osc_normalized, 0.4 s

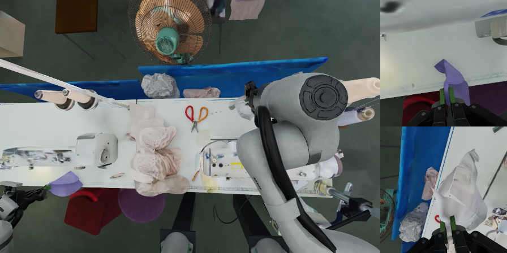R 756 -73 320, 19 5 -98, -90 -39 -20, 10. L 357 902 169, 24 0 -97, 0 -100 0, 9. Camera 635 86 902, 5 10 -99, 0 -100 -10

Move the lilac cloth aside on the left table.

[0.271, 0.098, -0.038, 0.071, -0.148, -0.049, 0.99, 0.041, -0.165, -0.242, -0.003, -0.052, 0.003, 1.00]
